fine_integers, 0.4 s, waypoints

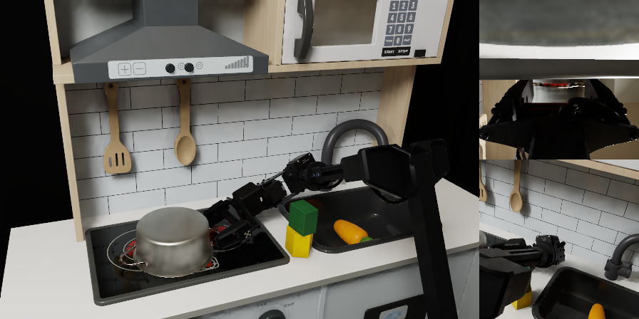R 369 120 87, -11 93 -35, -99 -11 0, 56. Camera -190 334 467, 84 -38 -39, -40 -92 3
36909,11990,8703,-15627,13946,10923,5554

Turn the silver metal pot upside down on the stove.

37015,10779,13984,-15587,13971,11025,5600
